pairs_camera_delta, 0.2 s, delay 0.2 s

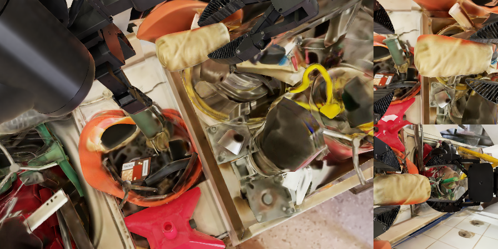R 38 -130 562, -79 40 46, -25 -90 35, 54. L -80 -72 586, 31 25 92, 34 87 -35, 86. Camera 792, 0 -37 -93

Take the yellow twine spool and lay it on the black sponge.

R: position x=+0 y=+0 z=+0 grip=-41 | L: position x=-14 y=+34 z=+29 rotation rx=-1.8 ry=-6.8 rz=-12.6 grip=+1
